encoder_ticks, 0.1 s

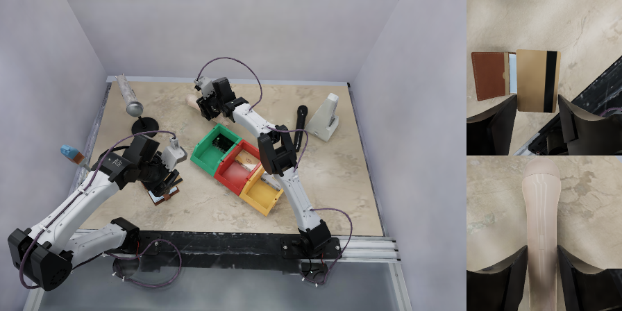R joints 31 150 131 -18 -17 -14, 549 87 46, 49 66 -58, 80 -60 0, 41. L joints -28 57 50 -58 9 16, 170 194 133, 30 -35 -89, -74 -68 2, 54. Camera -164 -41 950, 48 1 -88, 2 -100 1
2397,3753,3535,1841,1850,1894,41,1725,2699,2622,1388,2154,2233,54

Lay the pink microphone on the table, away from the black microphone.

2400,3785,3525,1878,1870,1911,20,1678,2730,2658,1432,2111,2158,35
